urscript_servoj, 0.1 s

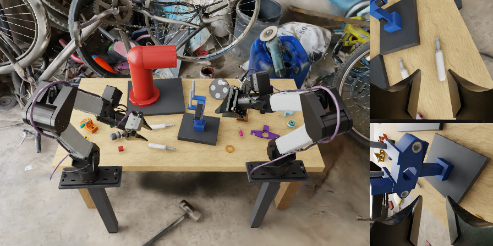R joints 17 65 21 4 -30 34, 229 -152 540, 49 68 -54, 18 -69 -70, 38. L joints -20 74 22 -16 60 92, 158 135 503, -12 -88 -46, -86 32 -39, 41. Camera -578 26 1402, 66 -3 -75, -4 -100 0
servoj([0.2966, 1.1272, 0.3704, 0.0732, -0.5292, 0.5947]) # right
rq_move(145) # right
servoj([-0.3432, 1.2928, 0.3771, -0.2834, 1.0555, 1.6005]) # left
rq_move(134) # left

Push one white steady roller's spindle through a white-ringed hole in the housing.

servoj([-0.1923, 1.4851, 0.5564, -0.7363, 1.0451, 1.7616]) # left
rq_move(130) # left
